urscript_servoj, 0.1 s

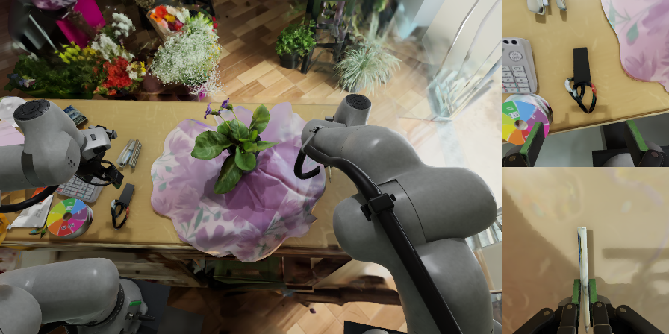R joints 48 39 -32 -110 32 141 -9, 591 -210 30, 0 0 -100, 13 -99 0, 8. L joints 20 -28 -1 -166 -1 137 24, 313 489 172, -1 0 -100, -5 -100 0, 86. Camera 11 -18 976, 47 9 -88, 18 -98 0
servoj([0.8336, 0.6834, -0.5575, -1.9268, 0.5522, 2.4528, -0.1557]) # right
rq_move(232) # right
servoj([0.3421, -0.4957, -0.0212, -2.8893, -0.0135, 2.3911, 0.4213]) # left
rq_move(0) # left

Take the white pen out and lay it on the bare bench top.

servoj([0.7965, 0.6765, -0.5621, -1.9405, 0.5541, 2.4581, -0.2030]) # right
rq_move(254) # right
rq_move(1) # left
